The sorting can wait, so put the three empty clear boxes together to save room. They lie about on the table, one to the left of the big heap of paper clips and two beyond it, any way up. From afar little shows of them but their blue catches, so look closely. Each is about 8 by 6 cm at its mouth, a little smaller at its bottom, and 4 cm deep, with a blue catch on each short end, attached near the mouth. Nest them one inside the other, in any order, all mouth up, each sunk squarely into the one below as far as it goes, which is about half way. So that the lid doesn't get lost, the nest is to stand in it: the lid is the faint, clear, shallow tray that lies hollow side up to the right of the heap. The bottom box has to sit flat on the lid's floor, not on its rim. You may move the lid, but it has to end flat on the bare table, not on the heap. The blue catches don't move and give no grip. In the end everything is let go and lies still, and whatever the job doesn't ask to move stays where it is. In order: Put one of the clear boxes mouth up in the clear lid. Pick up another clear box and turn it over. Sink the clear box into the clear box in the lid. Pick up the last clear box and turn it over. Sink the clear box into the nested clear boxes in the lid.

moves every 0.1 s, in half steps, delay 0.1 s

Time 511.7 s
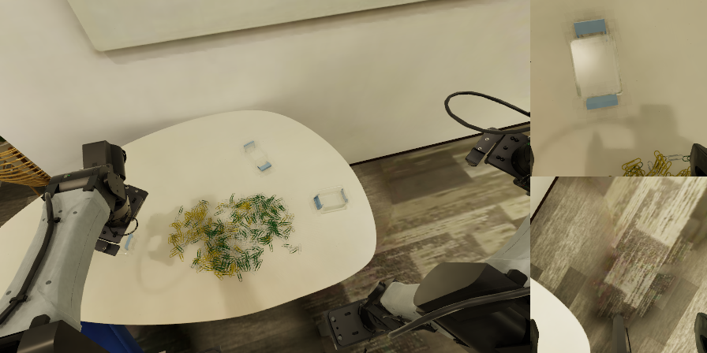C557 R610606310529590533574501433098 L415645303463592511522497597098

L459518494492482510500
L468522498494488510500
L468528500494492510500
L468534498492492510500
L469536496490492509500
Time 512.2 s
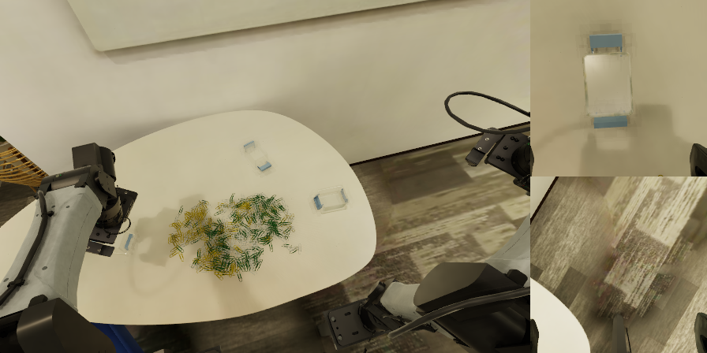C557 R610606310529590533574501433098 L410648303463592508514497599098

L473532497490494509500
L474532496492494510500
L474532494490496509500
L474530494490496509500
L478524495490498509500
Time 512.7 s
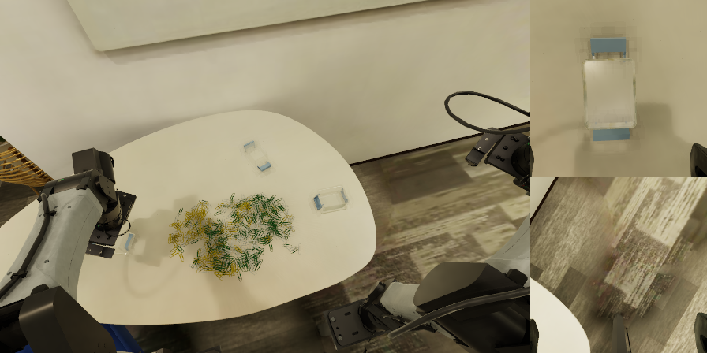C557 R610606310529590533574501433098 L408652303462592507512497599098

L483520495490498509500
L483518493490498509500
L483516493488498508500
L484516491488498508500
L484516491488496508500
